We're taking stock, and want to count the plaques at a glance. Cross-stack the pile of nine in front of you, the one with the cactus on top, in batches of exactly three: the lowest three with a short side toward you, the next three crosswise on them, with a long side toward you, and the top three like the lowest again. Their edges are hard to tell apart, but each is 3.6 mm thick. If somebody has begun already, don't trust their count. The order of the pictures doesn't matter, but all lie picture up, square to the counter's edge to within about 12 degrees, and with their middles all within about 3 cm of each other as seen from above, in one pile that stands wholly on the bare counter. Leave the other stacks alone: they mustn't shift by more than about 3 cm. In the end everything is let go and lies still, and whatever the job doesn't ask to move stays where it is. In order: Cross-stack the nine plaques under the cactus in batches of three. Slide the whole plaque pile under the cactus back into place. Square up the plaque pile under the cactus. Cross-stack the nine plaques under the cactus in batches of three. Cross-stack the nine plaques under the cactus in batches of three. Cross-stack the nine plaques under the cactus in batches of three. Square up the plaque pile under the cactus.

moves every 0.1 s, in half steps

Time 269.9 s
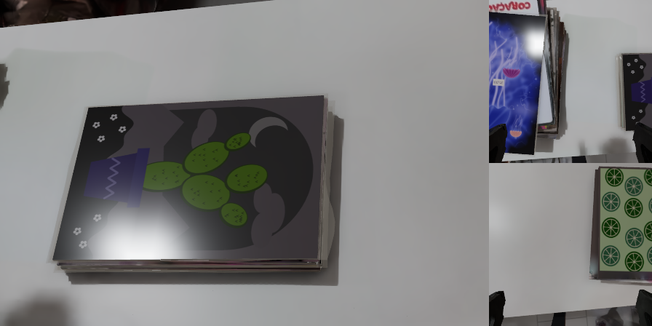C555 R554607345509588547599499484090 L377608369508589545599498487090

R482514497498504504495 L512514507496506500495
R463528492496508508495 L523528513494510498495
R443544485495514512487 L535546520490516497487
R433546482497518514490 L543556523486520497490
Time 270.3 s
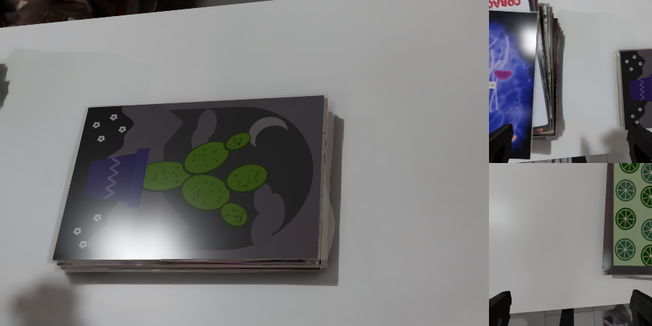C555 R548613344505590544599503483078 L380612370510590541599497484079

R435540482499522514494 L546552525488522497494
R437540486499524514490 L548550527488524495490
R439544488497526514490 L550550527490524495490
R441544487497528514495 L550550525490524495495
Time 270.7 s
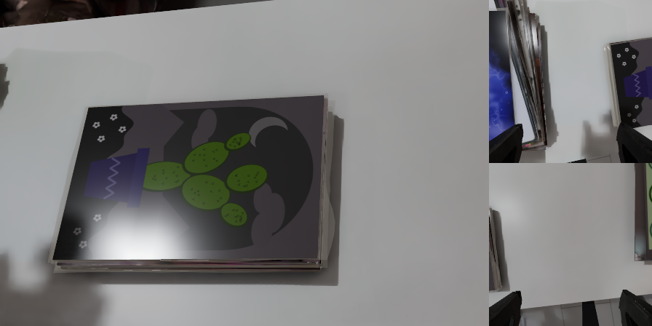C555 R536621342501592540597509476066 L387621374515593533596494474066

R441546487497528514490 L551552523488526495490
R439544488499530514490 L551552523488526493490
R441542487499528514494 L551552523488524493494
R441542487499530514490 L551552521488524493490
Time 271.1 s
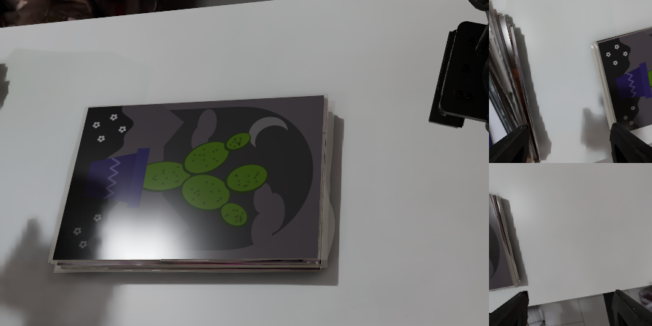C555 R524630339497593536593515468055 L394629378519595525593491464055

R441544489499530514490 L553554521486526493490
R441544489499528514495 L551552519486526493495
R439544490499528514490 L553552521486526493490
R439544492499530516490 L553546523488526493490
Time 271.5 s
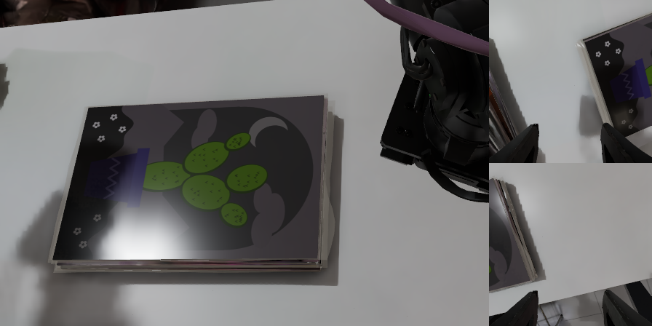C555 R513638336493594533589521459041 L400640381523596514588485455041

R439544492499528514494 L554538525492526492494
R440548494497530514490 L554536527491526490490
R438552494495528514490 L554538525489526491490
R440552494495528514495 L553538523489526491495
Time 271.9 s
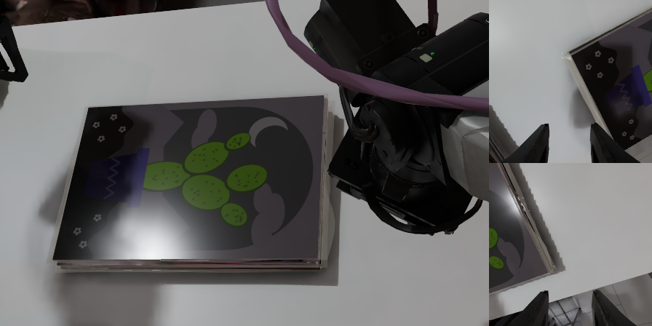C555 R502646334489595531583526450029 L407648386526596505582481446029

R438552494497528514490 L555542521488526493490
R436552494497528514490 L555544519485526491490
R436550494497528514494 L553542519485524491494
R436552496497528514490 L551544517483524491491
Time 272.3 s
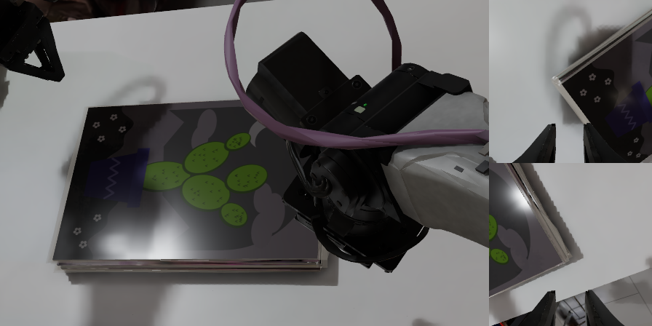C555 R491654331485595528576529441017 L414656391528596498575477438017

R436552496497526514491 L551544511484526493491
R440548496497526514495 L549540507484524493495
R458534499499520510500 L538528494484520493500
R466528500499518510490 L529522490484516495490
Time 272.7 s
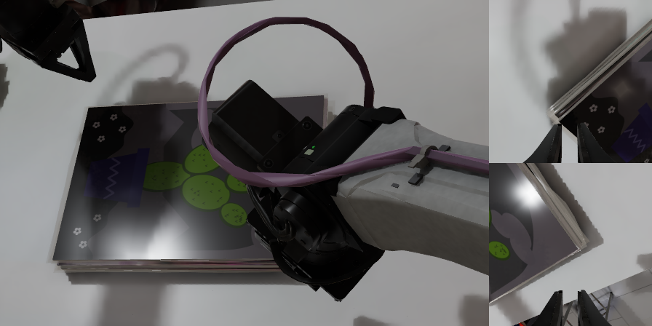C555 R482661330481594527568533434005 L421663395529595491568473432007

R470524500498516508491 L525516488484514495490
R472528494498514506500 L525516490484514495500
R475528491496510504500 L525518486484514495500
R482524493498510502500 L521516483484512495500
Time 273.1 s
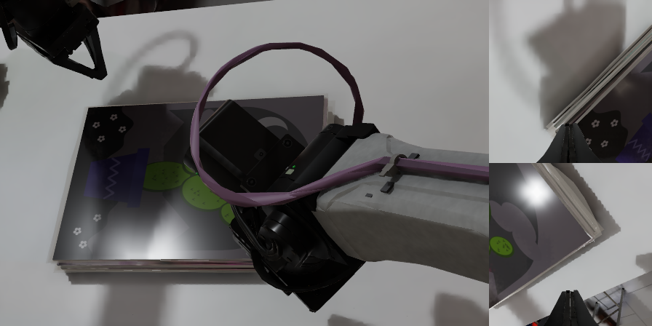C555 R477664330478593528562536430000 L424666397529595488564471429000

R486520495498508500500 L517512481484510497500
R488520493498506500500 L517510483484508497500
R492520492498506498500 L517510483486508497500
R494520492498506498500 L517510481484508497500
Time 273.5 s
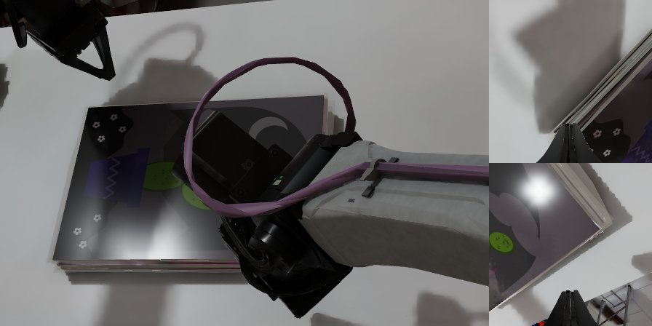C555 R474666330476593528560537429000 L425668398529595485562470428000

R496520492498504498500 L515510479484508497500
R502516494 L511506479486506497500
R504512496 L509504475486506497500
R506510494498502494500 L507500476488504497500
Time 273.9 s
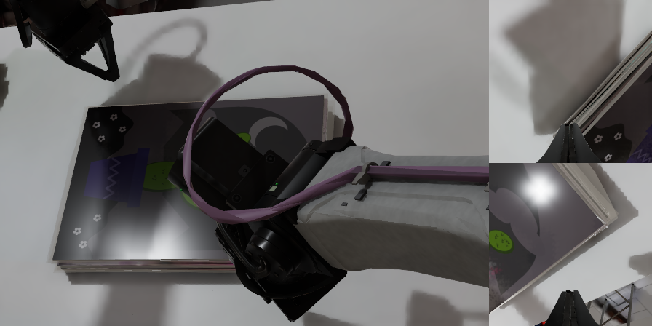C555 R473667330475593528558538428000 L426669398529594484561469427000

R508512494498502494500 L507500476488504497500
R508510494498500494500 L507500478488504497500
R508510494498500494500 L507500478488504497500
R508508494498500494500 L507502482490502497500
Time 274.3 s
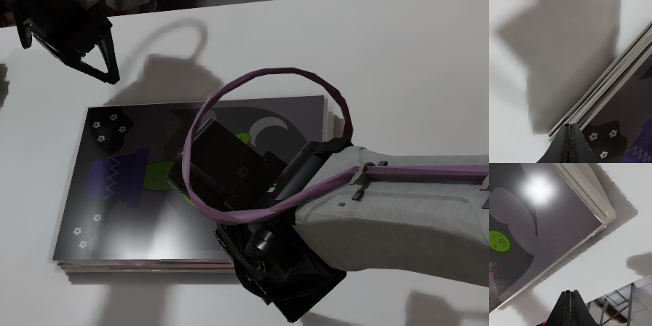C555 R473667329476593528558537427000 L426669397530594481560466428000

R508508496 L505502486492502498500
R508504498 L502500492
R508504498
R506502498
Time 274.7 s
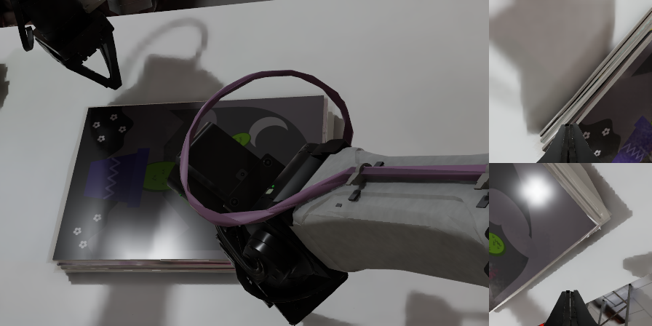C555 R473668329477593527559536427000 L427669395530593478559463428000

hold
hold
hold
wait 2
R504518502 L502520500498500504500
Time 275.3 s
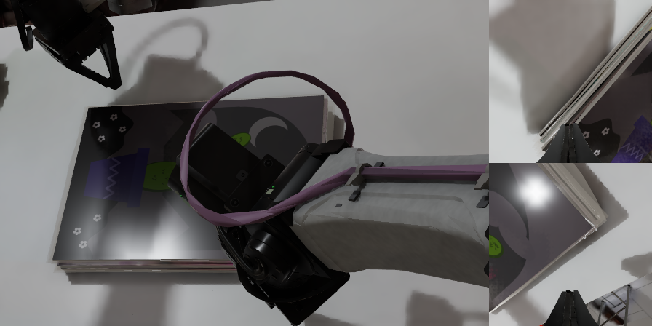C555 R474668329478594527559535427000 L427669395530593478559463428000

R506534504 L504536500496502508500
R506534506 L504538500496502508500
R499530510 L502540500497502510500
R489520515504500506500 L498534504498502508500
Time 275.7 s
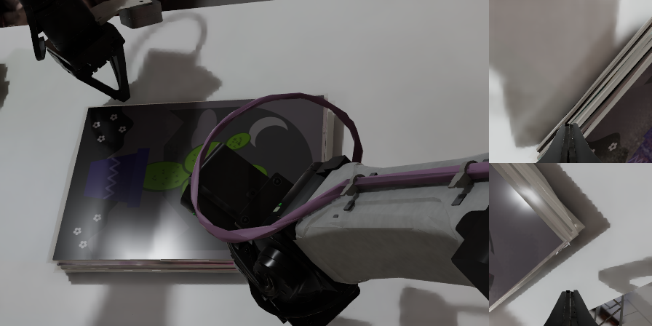C555 R476675327480595525559532426000 L428674394528592473559462429000

R489518515504500506500 L496526508502500508500
R491516515504500506500 L496524506502500508500
R493514512504500506500 L496522506502502508500
R493510512504498506500 L496522504500502508500
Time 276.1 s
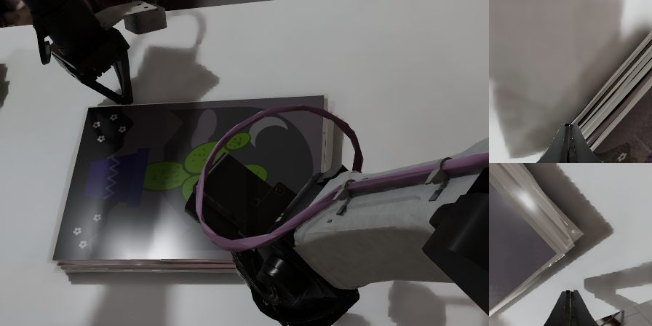C555 R475678327480594526559533426000 L428677395526593473559462429000

R493510512504500504500 L496524504500502508500
R493510512 L496522504498502508500
R493512512 L496520504500502508500
R495512510 L496518502500500508500
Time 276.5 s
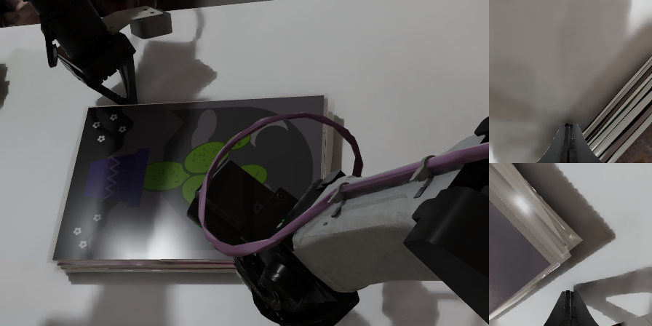C555 R475680328480594526559533427000 L428680395525593472559462429000

R495506510 L494512498500500506500
R495500510 L494508498
R495498510 L494508498
R497498510 L494508498
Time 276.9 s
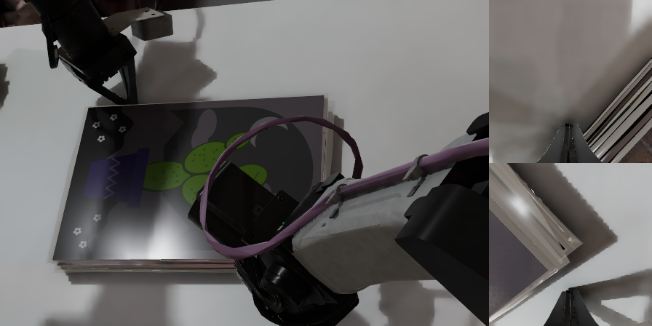C555 R475681328479594526559534427000 L428680395525593472559463429000

R497498510 L494508498
R498500508 L494508498
R500500506 L496508498
R500500504 L498504498
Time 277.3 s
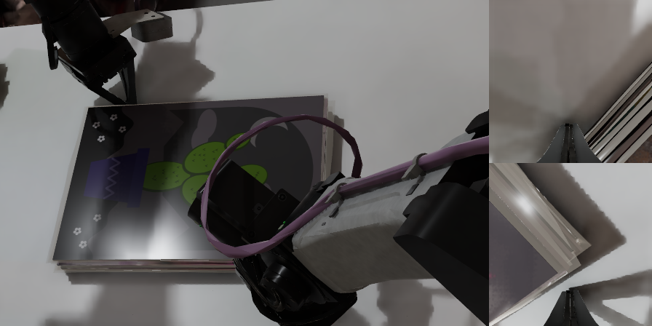C555 R474681329478594527558535427000 L428681395524593472559463428000

L498504498
R500502500 L498504498
R502506500 L498504498
R502508500 L498504498
R502508500 L498504498
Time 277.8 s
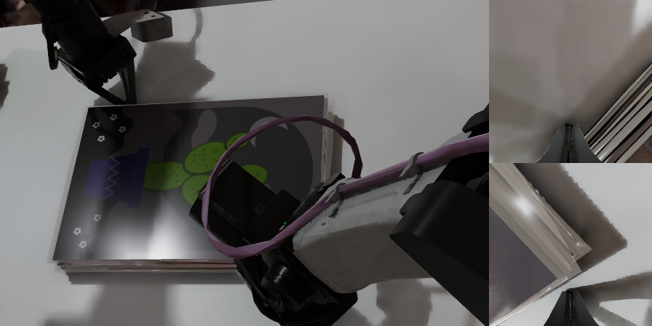C555 R474681329478594528559535427000 L428681395524593472560463429000

R500504500 L498504498
R502506498 L498504498
R502504496 L498504498
R504506496 L498504498
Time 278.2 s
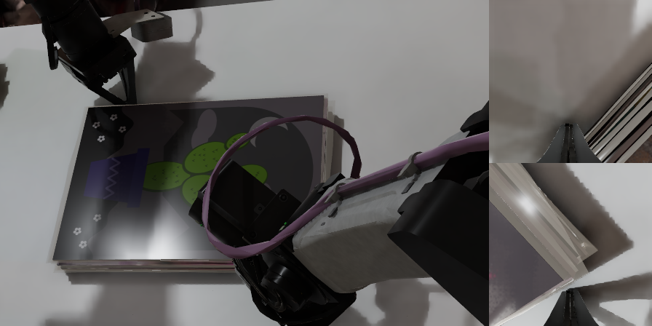C555 R474681329478593528558536427000 L428681395524593472560463429000

R504504496 L498504498
R504504496 L498504498
R504504496 L498504498
R504504496 L498504498
R504504496 L498504498
R504504496 L498504498
R504504496 L498504498
R504504496 L498504498
R504506506 L497504490
R505508514 L495504480
R505506524 L494504472
R508504526 L496506466
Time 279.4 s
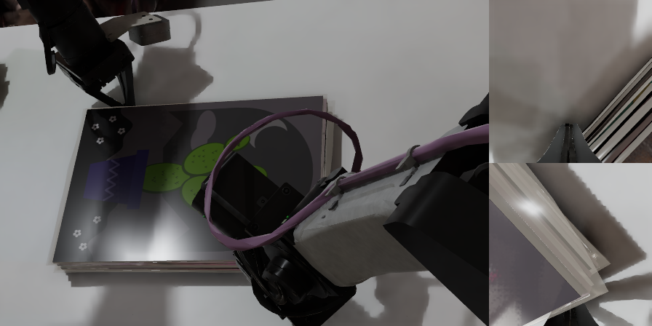C555 R474681332477593529558537427000 L427681394524594475560465428000

R514508531496494498500 L490506459496498504500
R520506537498490498500 L481504447494494504500
R533504546500486496500 L472504438490488505500
R543502552504482494500 L466504430486482505500
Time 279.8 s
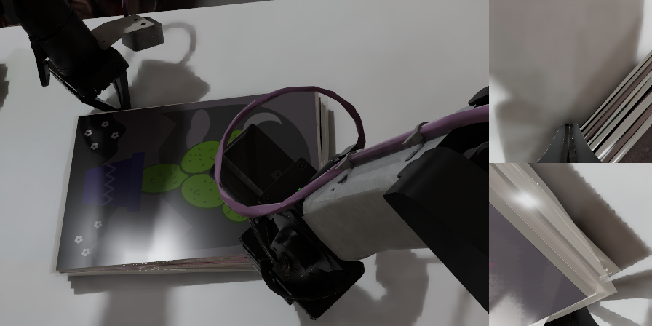C555 R475681334472593523561535430000 L426680392526595483562470427000

R550500561508482492500 L461504420480478505500
R550500569509480489500 L459506410476478505500
R553496579511480489500 L462504406474478506500
R553494589511474489500 L464506404474476504500
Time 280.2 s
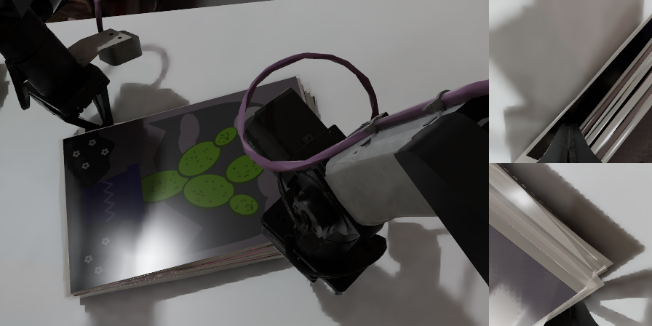C555 R479681338469594518566534433000 L421680386528595486569470435000

R552490597517474489500 L470504408476476503500
R550488605515468491500 L475504409476476501500
R545482614521468491500 L481504409478476501500
R543484620518464493500 L485504411480476499500
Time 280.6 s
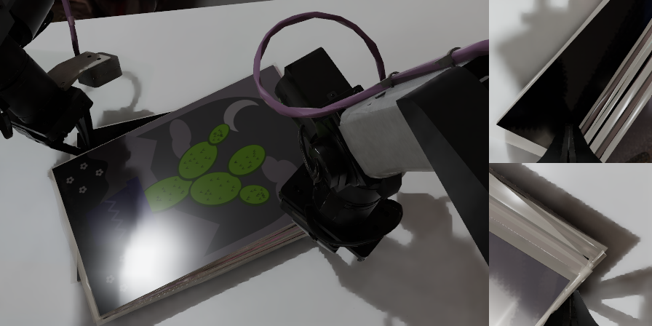C555 R484681344469594513571532438000 L417680377529595488577470444000

R531482616526466492500 L491500410480476499500
R523480621522460495500 L495496416482476497500
R511478610526466496500 L501496420484476497500
R500482594522468499500 L507496421486476495500
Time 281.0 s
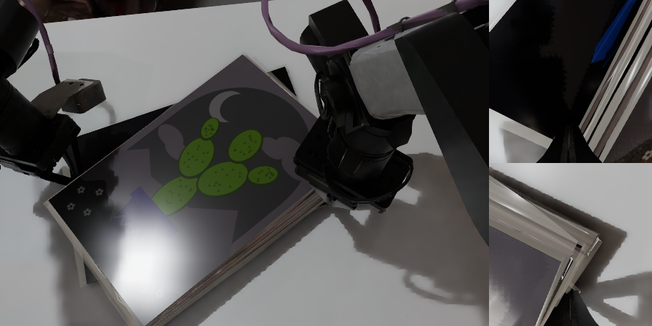C555 R488680355469595509581531450000 L415680368529595489583469454000

R491484591520470501500 L513496423488476495500
R485482589518472503500 L520492425488476495500
R477478588518472505500 L524492428488476495500
R469472582516470507500 L526490432490476493500
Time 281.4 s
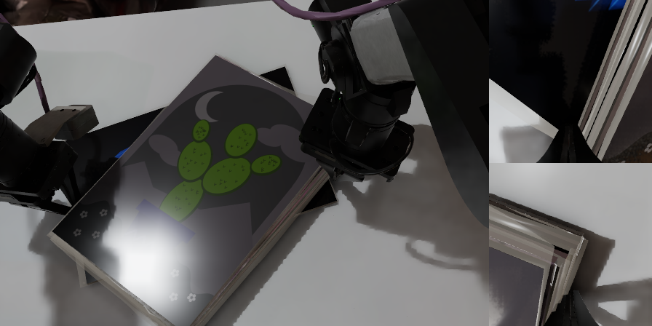C555 R490681362470595508585530458000 L415680358529595491588469464000

R462470594516466507500 L530490436492474492500
R456470603514462507500 L534490440491474490500
R453472585517466511500 L541494445493474490500
R456474563511468511500 L543494451495474490500
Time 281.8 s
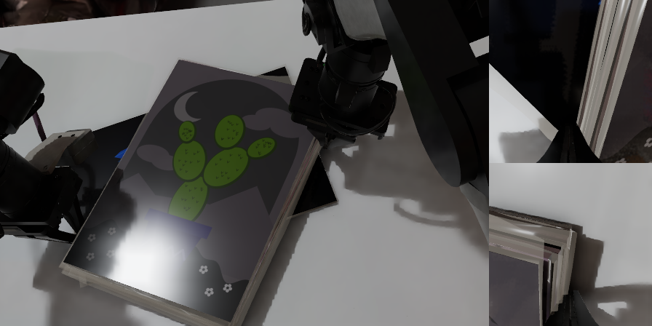C555 R488681374471596506591529471000 L418680349530595493592469475000

R459476547511476511500 L536494466495480490500
R454474543511478513500 L534494470495482490500
R452476539509480513500 L535496476495482490500
R448476543509480513500 L536496472497484490500
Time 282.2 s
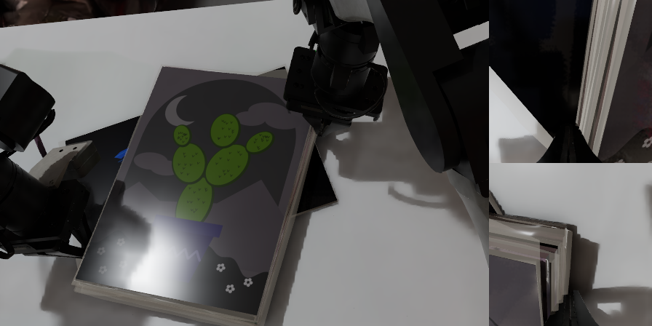C555 R486681378472596503593528478000 L421680345530595495594469483000

R450476537509484515500 L531494476495488490500
R450478529509484515500 L527494478495490490500
R448480527507484516500 L533492480497488490500
R444482529509484515500 L531492476497488490500
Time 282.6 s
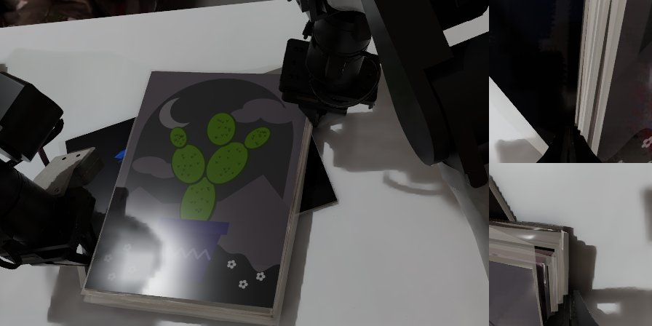C555 R485681382471596502594529482000 L423680342531595496594469488000

R442484530509484515500 L529490478497490490500
R443480525507484516500 L527490482498490492500
R445480521507484516500 L525490486498492492500
R447480517507486516500 L521490491498494492500
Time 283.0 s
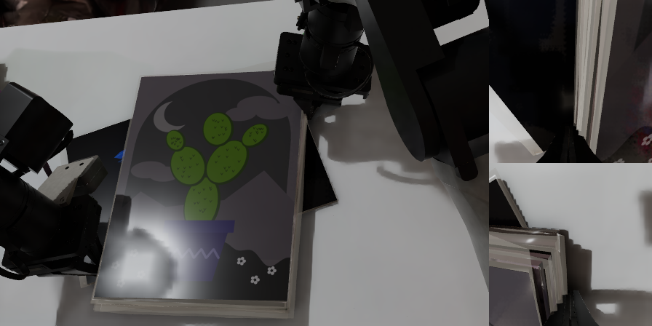C555 R484681384471596502595529486000 L425680340530595497595469492000

R451478511507490516500 L518490497499496490500
R451478511507490516500 L518490497499498490500
R451480511507492516500 L518490497499500490500
R500500500500500500500 L500500500500500500500
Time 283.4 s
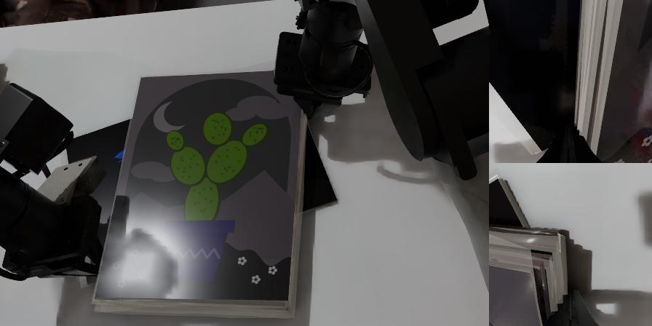C555 R484681384471596501595529487000 L425680340531595497595469494000

R500500500
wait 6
R514488499 L486488501
R530476498 L470476502
R540434496 L462434504
R548392497 L460392504
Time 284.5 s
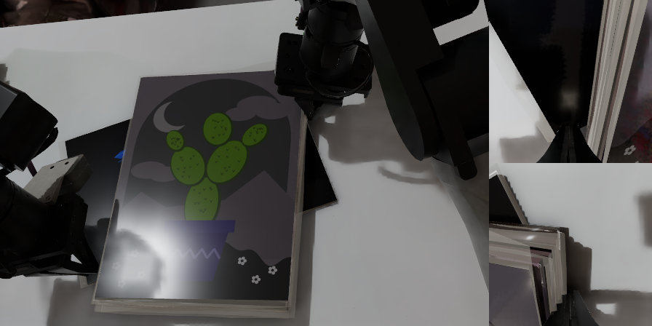C555 R484681383471596499595528488000 L421677340530595497595470495000

R537378486502510502514 L479406523502512496514
R525372486510518503509 L494438538502522496507
R508390469512530507522 L497482552496534498509
R503418452508542508514 L500498564494544500500
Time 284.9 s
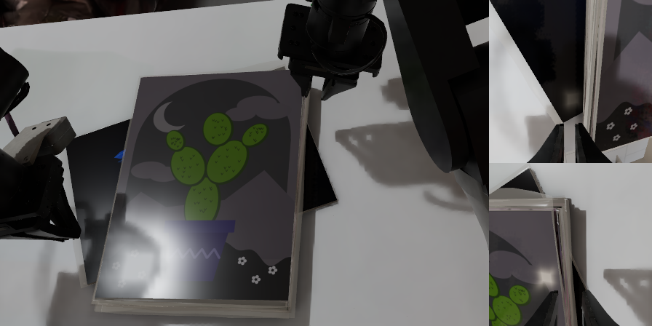C555 R487667380469595504593531481020 L419669347529596494595471487009

R498444462504538506509 L506492560498540496500
R490456471508540508517 L510486570504544492507
R491462477513546509517 L508486572504548492507
R499466480512540507509 L508488564502540494500
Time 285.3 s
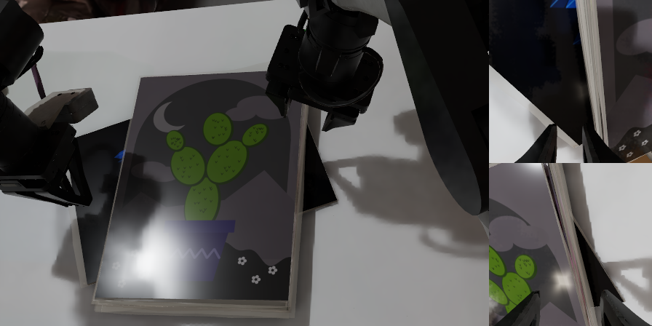C555 R484666370468594507588533466040 L420670359527595488590470470018

R495466482514544507517 L506490568502542494508
R491472488518548507517 L504490568500546494508
R497478488516542505509 L504488560500538494505
R497482488516544505517 L502490562500540494508
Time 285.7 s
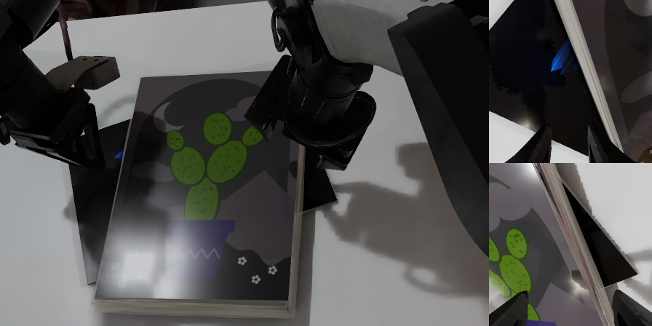C555 R480667363467593513580535452060 L421672370526595484583470453027

R498484500520544507516 L499490550498538496508
R502488494518544505509 L499490556498538496500
R504480506518534505500 L496492536498528496500
R505476516518532505517 L491490525496524498507
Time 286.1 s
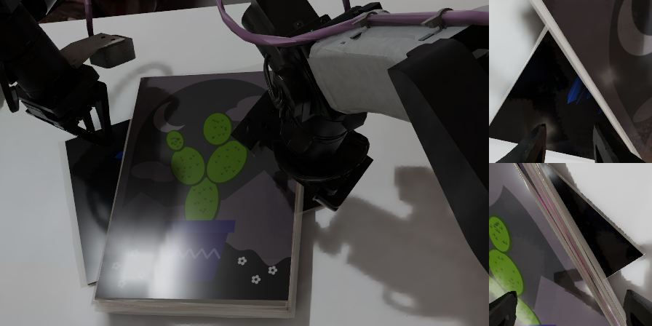C555 R478669358467592520572538442076 L422672378525595480574468440034

R507474518518530505517 L491488521496520498507
R507478510516528503509 L494488528498520498500
R508478508514524503500 L494492526498516500500
R511478511514522501500 L491492521496514500500
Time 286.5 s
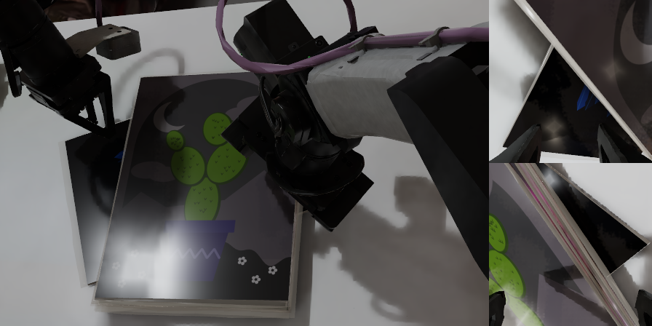C555 R477671356468592524566540437089 L422673383523595478568468434039

R513476513514522501500 L491492517496512500500
R511478511514520501500 L491490517498512500500
R511478509514520501500 L491490517498512500500
R513476511514518501500 L491490517498510500500
